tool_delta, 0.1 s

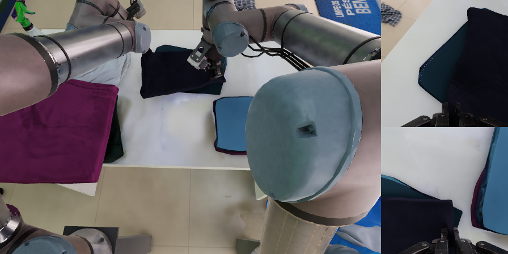R 68 671 503, 2 100 -9, 23 -9 -97, 10. L -177 671 628, 34 93 13, 43 -4 -90, 11. Camera 749, -2 91 41, 100 2 0

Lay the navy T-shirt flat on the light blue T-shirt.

R527543451500500504490 L540545460499500503489
